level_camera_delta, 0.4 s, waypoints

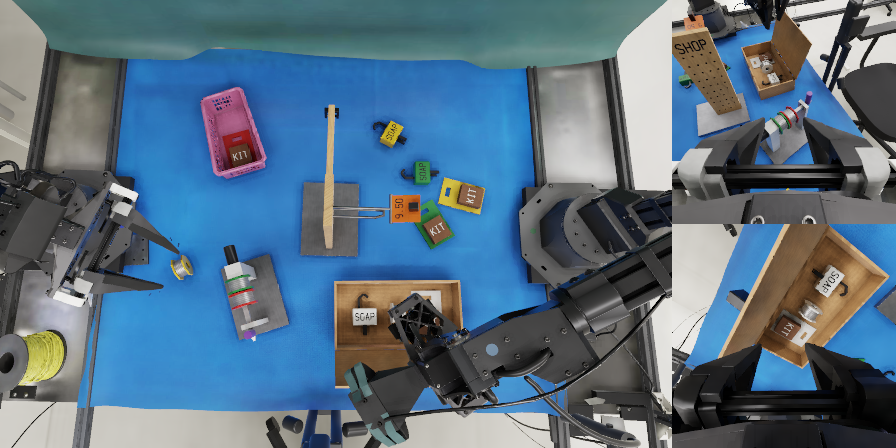R 132 600 -70, 0 100 -5, -55 4 84, 48. L -227 523 44, 83 44 -34, -37 -1 -93, 43. Camera 771, 1 98 19, 100 -1 0

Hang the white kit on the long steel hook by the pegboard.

R505541520493556495501 L500500500500500500499
